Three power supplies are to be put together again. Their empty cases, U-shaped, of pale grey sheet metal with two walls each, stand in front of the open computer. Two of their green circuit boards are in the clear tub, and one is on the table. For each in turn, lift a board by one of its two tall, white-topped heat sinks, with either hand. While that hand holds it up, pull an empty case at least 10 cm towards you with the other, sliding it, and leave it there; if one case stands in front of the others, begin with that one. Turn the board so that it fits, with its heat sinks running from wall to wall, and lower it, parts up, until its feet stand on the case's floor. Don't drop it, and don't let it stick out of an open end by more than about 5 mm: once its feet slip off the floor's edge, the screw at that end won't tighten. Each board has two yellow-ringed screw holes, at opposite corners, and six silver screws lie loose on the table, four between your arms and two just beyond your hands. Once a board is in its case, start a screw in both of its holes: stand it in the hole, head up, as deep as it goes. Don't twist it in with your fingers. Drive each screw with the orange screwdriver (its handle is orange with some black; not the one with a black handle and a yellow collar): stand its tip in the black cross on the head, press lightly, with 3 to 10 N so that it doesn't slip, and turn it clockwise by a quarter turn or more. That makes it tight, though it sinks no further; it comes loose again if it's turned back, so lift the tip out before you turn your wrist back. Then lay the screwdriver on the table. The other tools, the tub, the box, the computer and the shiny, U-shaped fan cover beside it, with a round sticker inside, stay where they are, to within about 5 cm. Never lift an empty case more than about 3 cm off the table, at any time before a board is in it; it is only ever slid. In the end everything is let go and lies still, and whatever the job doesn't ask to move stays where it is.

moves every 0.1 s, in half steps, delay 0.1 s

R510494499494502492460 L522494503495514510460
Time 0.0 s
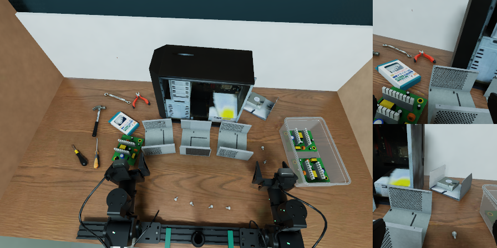C560 R576671308503505600600494497092 L445670314491508599598483511093

R518490499487506485460 L544490503491526519460
R536490500475510477471 L575492508482544533461
R550478501468514474488 L595482508480556541479
R570480504454516473494 L613476513481568545491
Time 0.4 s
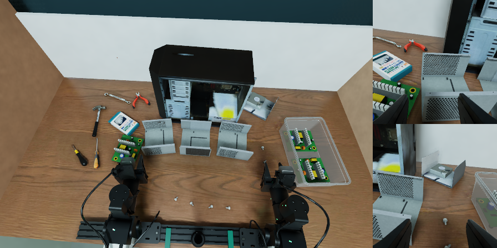C560 R582675308512522597599487491042 L454674315506521598600494495034

R578486505444516473500 L623478517481576547500
R583482511441510477500 L631478520485580545500
R583478515441504481500 L636474524489582543500
R587474519441498489500 L640476524490582537500
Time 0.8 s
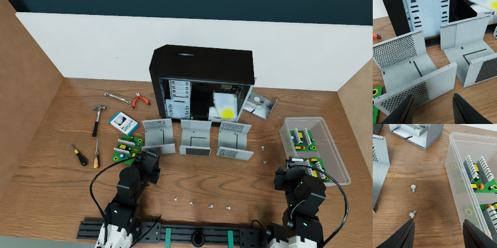C560 R597678307526557578596476486042 L474678318536544582589511456034

R587472521442492493500 L640478526492580533500
R592476525446486501500 L642478526494580528500
R594482528450484507500 L644476528495578524500
R596498528457484513500 L648474529497578520500
